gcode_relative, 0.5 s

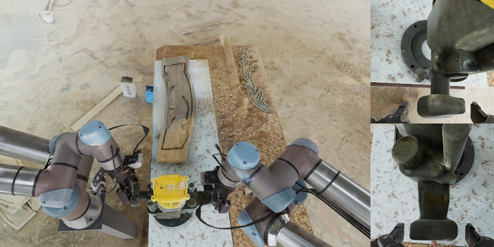R 2 -140 130, -12 14 -98, 99 1 -12, 87. L 29 158 136, -35 -25 -90, -93 -2 36, 88. Camera -188 -8 990, 51 -3 -86, -5 -100 1

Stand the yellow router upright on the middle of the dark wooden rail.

T1 G91 G1 X0.0 Y-0.4 Z0.7
T2 G91 G1 X0.3 Y-0.3 Z0.5 A0.0 B0.0 C0.0 S87.4
